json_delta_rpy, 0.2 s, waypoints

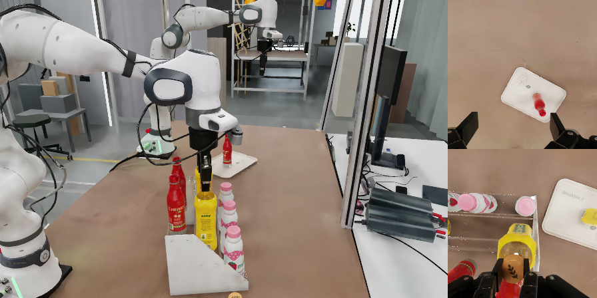R 507 -389 346, 0 -1 -100, 35 -94 1, 29. L 574 525 493, -4 -4 -100, 4 -100 4, 88. Camera 712 -1128 778, -18 90 -39, 98 20 0

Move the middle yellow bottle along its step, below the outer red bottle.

{"right": {"position": {"x": 3.8, "y": 3.0, "z": -0.2}, "rotation": {"roll": 0.5, "pitch": 0.0, "yaw": -0.1}, "grip": 0.00}}
